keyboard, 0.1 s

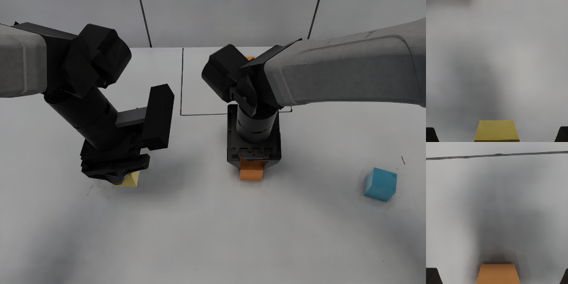R 56 542 317, 2 96 28, 100 -1 -4, 37. L -173 484 282, 29 96 -2, -3 -1 -100, 37. Camera 571, -2 82 57, 100 3 0

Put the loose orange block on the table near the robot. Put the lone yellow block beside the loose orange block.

R> x37 L> x37
